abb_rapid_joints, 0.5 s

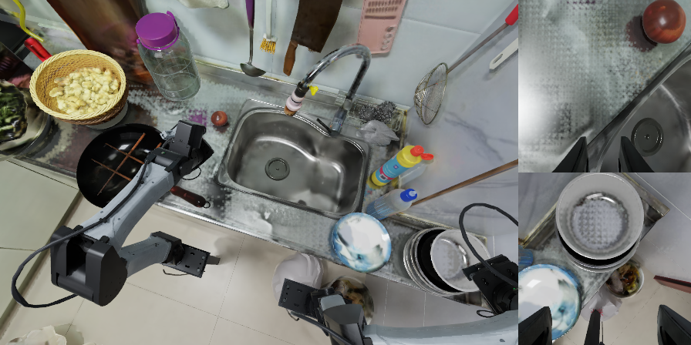R joints -61 80 105 -89 -5 -12, 146 -465 319, 29 -35 -89, -75 -67 2, 68. L joints -3 73 49 -33 -10 -57, 323 245 119, 54 15 -83, 73 -58 37, 22. Camera 48 -38 819, 35 11 -93, 30 -95 0
T_ROB_R: MoveAbsJ [-61.5,80.0,105.4,-89.2,-5.1,-12.1], vmax, fine, tool0;
T_ROB_R: g_MoveTo 67.9;
T_ROB_L: MoveAbsJ [-2.5,73.5,48.9,-32.9,-10.1,-56.7], vmax, fine, tool0;
T_ROB_L: g_MoveTo 21.8;

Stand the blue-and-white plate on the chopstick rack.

T_ROB_R: g_MoveTo 68.8;
T_ROB_L: MoveAbsJ [-30.7,73.8,43.0,-20.3,-3.6,-72.3], vmax, fine, tool0;
T_ROB_L: g_MoveTo 22.3;
